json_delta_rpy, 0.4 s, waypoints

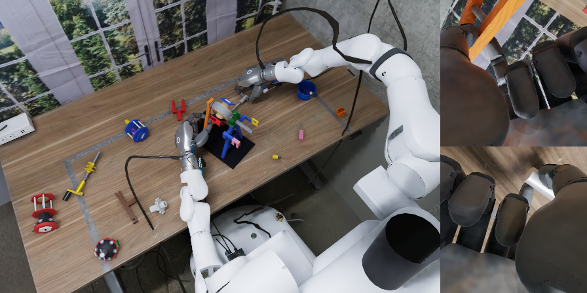R 639 -256 27, 5 0 -100, -98 -19 -4, 11, tips -53 -144 232, -53 -164 233, -24 -130 145, -1 -129 144, 15 -131 138. L 570 -33 131, 27 -93 -26, 96 27 1, 10, tips -51 159 218, -51 177 218, -26 152 124, -7 162 127, 13 158 114. Camera -15 290 1093, 42 -27 -87, -54 -84 0

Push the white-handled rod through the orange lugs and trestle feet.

{"right": {"position": {"x": -2.2, "y": 7.6, "z": 0.8}, "rotation": {"roll": 0.5, "pitch": 0.5, "yaw": 0.2}, "grip": 0.00, "thumb": {"thumb_x": -0.8, "thumb_y": 1.3, "thumb_z": 0.7}, "ring": {"ring_x": 0.0, "ring_y": 0.0, "ring_z": 0.1}}, "left": {"position": {"x": -0.3, "y": -0.2, "z": -0.6}, "grip": 0.00, "thumb": {"thumb_x": -0.1, "thumb_y": -0.2, "thumb_z": 0.1}, "index": {"index_x": 0.0, "index_y": -0.1, "index_z": 0.0}}}
